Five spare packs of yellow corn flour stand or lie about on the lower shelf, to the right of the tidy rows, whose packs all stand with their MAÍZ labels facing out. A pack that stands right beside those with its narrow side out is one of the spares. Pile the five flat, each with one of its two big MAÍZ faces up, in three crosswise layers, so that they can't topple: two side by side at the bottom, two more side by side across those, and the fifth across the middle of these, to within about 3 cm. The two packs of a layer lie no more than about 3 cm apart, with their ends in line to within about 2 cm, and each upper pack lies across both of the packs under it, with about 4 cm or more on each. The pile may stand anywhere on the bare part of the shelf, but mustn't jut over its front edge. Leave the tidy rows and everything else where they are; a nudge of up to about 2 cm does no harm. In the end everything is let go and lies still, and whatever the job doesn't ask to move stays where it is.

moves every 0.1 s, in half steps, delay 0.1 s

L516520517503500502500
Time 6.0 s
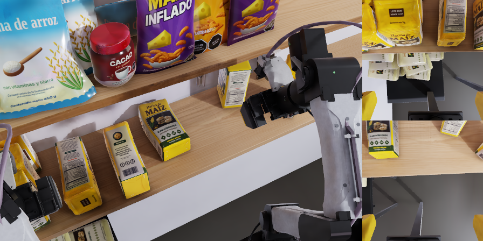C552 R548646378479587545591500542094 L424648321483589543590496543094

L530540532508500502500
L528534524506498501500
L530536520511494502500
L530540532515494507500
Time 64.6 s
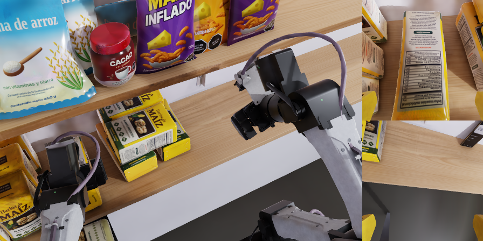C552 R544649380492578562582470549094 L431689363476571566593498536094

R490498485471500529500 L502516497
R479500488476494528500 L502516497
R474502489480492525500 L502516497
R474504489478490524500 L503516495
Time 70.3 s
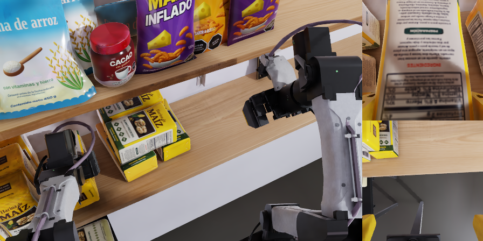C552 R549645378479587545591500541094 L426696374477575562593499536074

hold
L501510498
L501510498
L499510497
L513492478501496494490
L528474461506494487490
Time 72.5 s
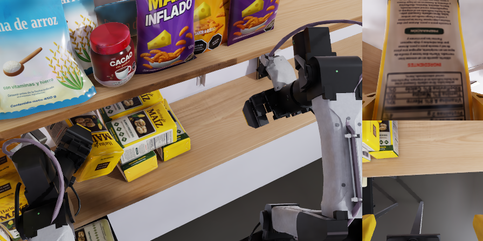C552 R549645378479587545591500541094 L437659368503531595555420524074

L574516545508526440490
L581542559501528437490
L567564543490524447490
L557576544484520453490
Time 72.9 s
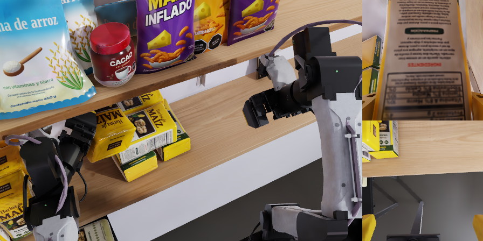C552 R549645378479587545591500541094 L445652376517513598537407506074

L552568553488514458490
L552558564494512459490
L550554568492508463490
L542550570489506468490
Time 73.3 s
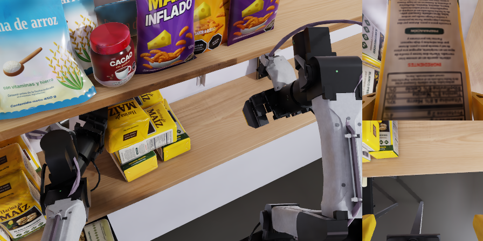C552 R549645378479587545591500541094 L453657386526508596521402503074

L531538568491502473490
L520510556498500480490
L516478552507500485490
L513462548511500490490
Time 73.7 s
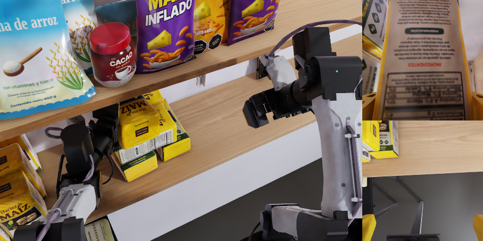C552 R549645378479587545591500541094 L457668395527514595509401512074

L516462547511502493490
L517474538508504495490
L516486531505504496490
L517490526503504495490
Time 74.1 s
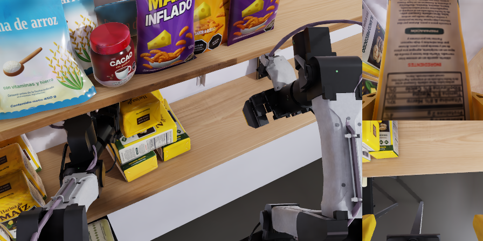C552 R549645378479587545591500541094 L458664401526510596507401508074

L515488525503504495490
L514482527505504496490
L514480527507504497490
L514482523507504497490
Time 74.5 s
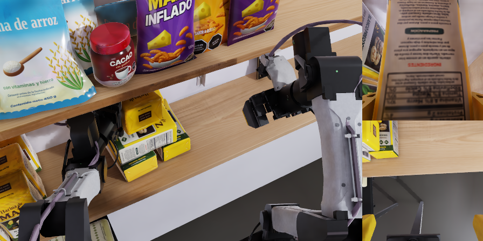C552 R549645378479587545591500541094 L459665404526510596506401509074

L514484515505506496490
L513486513505506496490
L513484510505506496490
L513482510505506496490
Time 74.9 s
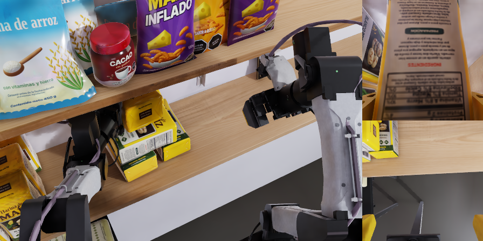C552 R549645378479587545591500541094 L459665405526510596506401509074

L513482510507506497490
L510486506505504499490
L510490503
L506496501
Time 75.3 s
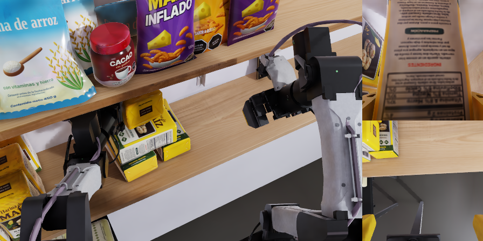C552 R549645378479587545591500541094 L459663406526508596505400507074

L504500500
hold
hold
hold
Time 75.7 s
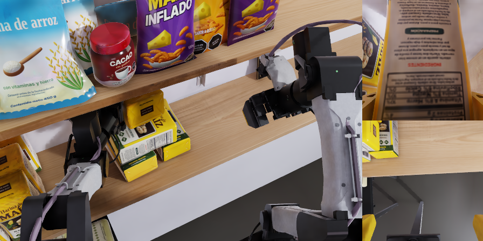C552 R549645378479587545591500541094 L460663406527508596505400507074

hold
L509510501494502510490
L517520503487504522490
L523526505483506532490
L523522505486508538490
L516514505490508540490
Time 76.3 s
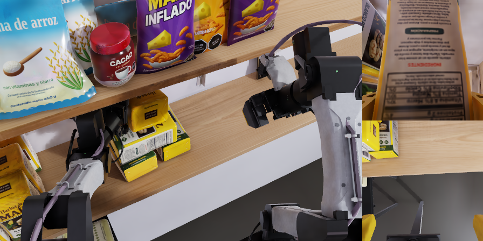C552 R549645378479587545591500541094 L463667407530520593512402517074

L508512507490506543490
L500516504495504535490
L495524504498502527490
L493536503499502518490
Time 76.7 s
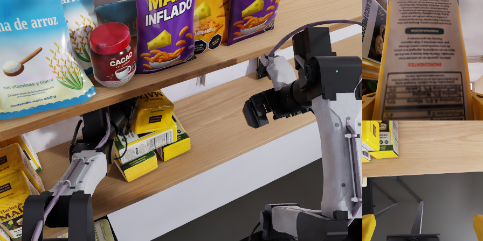C552 R549645378479587545591500541094 L466669407530531590529407522074

L495544501497500512490
L494542499496498507521
L495540492494498506521
L496540488491500504517
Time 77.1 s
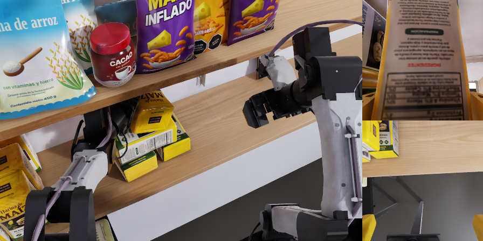C552 R549645378479587545591500541094 L466669409530527592533407517085

L494560482481498505500
L495568481479498504500
L494572480478498505500
L492570479480488514500
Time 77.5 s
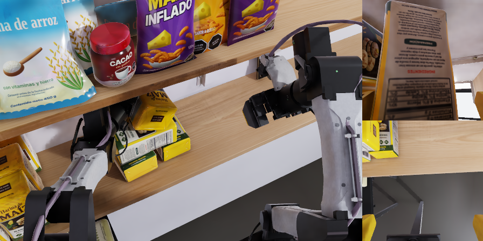C552 R549645378479587545591500541094 L466666410529524593533407514093

L492562479484478523500
L482546472494468525500
L470524468503462523500
L456518464503468518500
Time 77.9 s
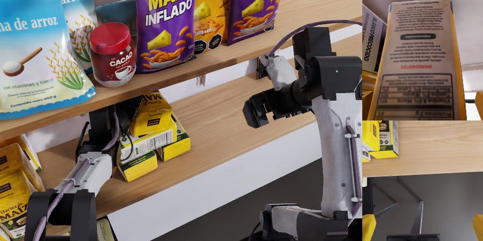C552 R549645378479587545591500541094 L464670408517529594538410521093

L444518466499474513500
L435518468497484510500
L433514469496490507500
L423524461494494506500
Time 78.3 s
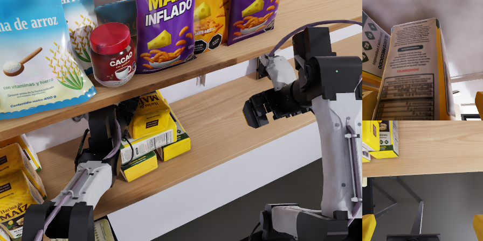C552 R549645378479587545591500541094 L458666404506524597541411520094

L421556452486498503500
L429568436481500507500
L446580423476506513500
L465590423472508516500
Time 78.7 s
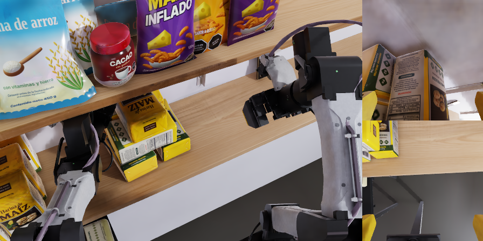C552 R549645378479587545591500541094 L446663398502521598542411518094

L473596418468510518500
L478596412466510521500
L480590413466510521500
L481576411467510524500
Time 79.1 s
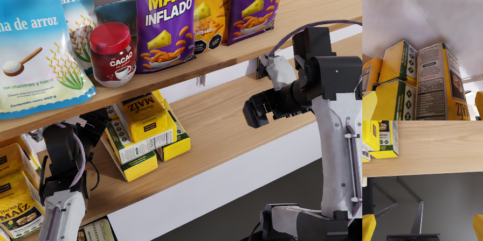C552 R549645378479587545591500541094 L441666385502529596551417524094

L480572409463510527500
L482568414465508523500
L483558417467508524500
L482554414464510525500
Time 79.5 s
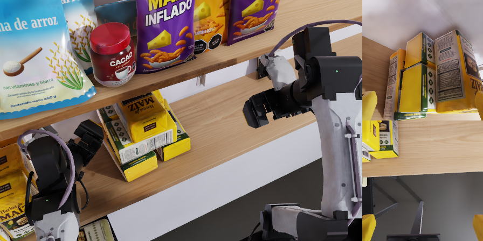C552 R549645378479587545591500541094 L438667372501541591562428531094

L482546426466508521500
L479522434472510523500
L480506444475510522500
L481506446476508520500
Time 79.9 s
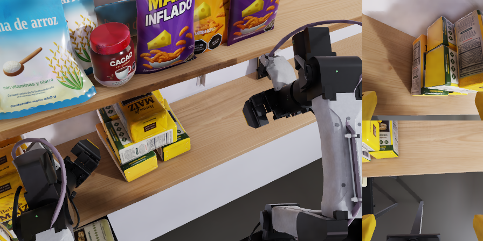C552 R549645378479587545591500541094 L436669358499554584570440540094

L484510460479508515500
L486518466479506511500
L487520471479506508500
L489522475480504506500
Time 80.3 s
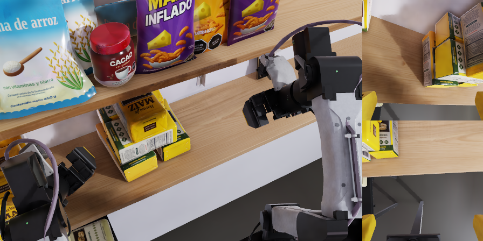C552 R549645378479587545591500541094 L435665351496559580576450541094

L489520479484504504500
L490524482485502502500
L490526482483502501500
L491526480483502501500
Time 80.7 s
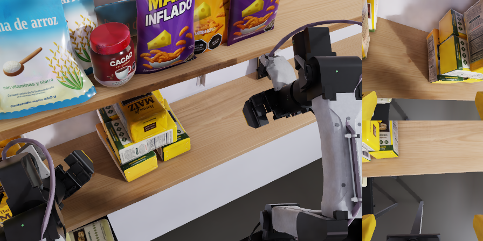C552 R549645378479587545591500541094 L434664348495562578579454541094

L490526482483502501500
L491528488485500498500
L494530491486500496500
L494532494487500494500
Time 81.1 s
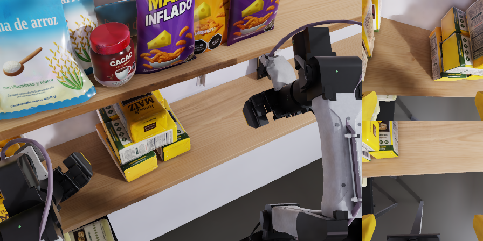C552 R549645378479587545591500541094 L433662346494563577581458541094

L494534494487500494500
L496532495487498494500
L496534495488498493500
L495530497490498494500
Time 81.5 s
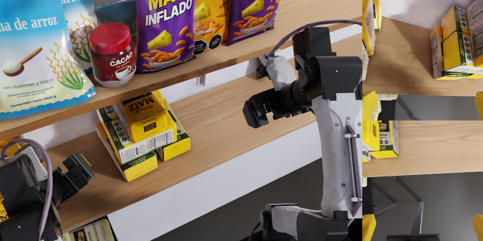C552 R549645378479587545591500541094 L433663346494564576581458542094

L497526498491498495500
L501520498493500496500
L501516498
L501512498
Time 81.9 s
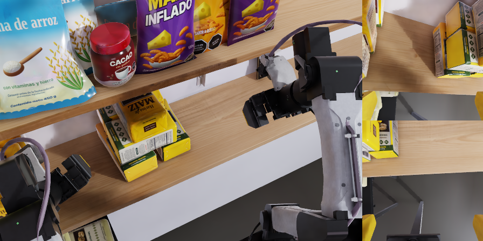C552 R549645378479587545591500541094 L432665346494567574580458544094

L501512498
L501510498
L501510498
L501506498
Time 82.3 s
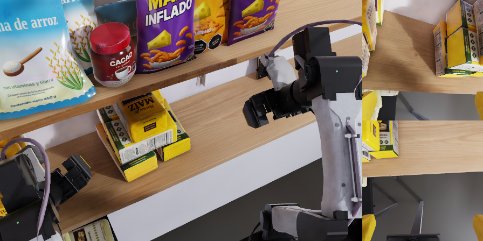C552 R549645378479587545591500541094 L433666346495567574579458544094

L501504498
hold
hold
hold
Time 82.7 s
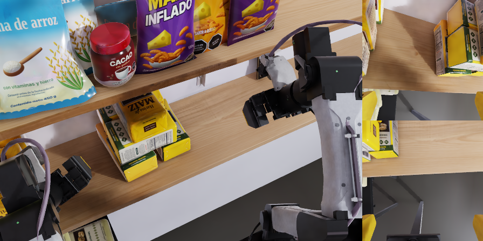C552 R549645378479587545591500541094 L433666346495568574579458544094

hold
hold
hold
hold
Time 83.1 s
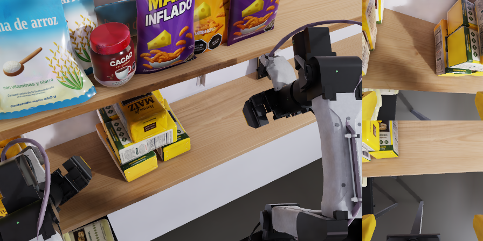C552 R549645378479587545591500541094 L433666345495568573579458544094

hold
hold
hold
hold
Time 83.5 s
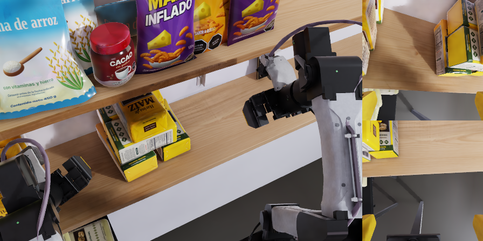C552 R549645378479587545591500541094 L433666345495568573579458544094

hold
hold
hold
hold
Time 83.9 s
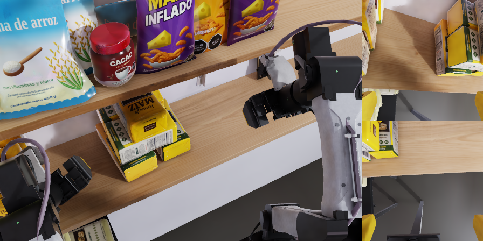C552 R549645378479587545591500541094 L433666345495568573579458544094

done
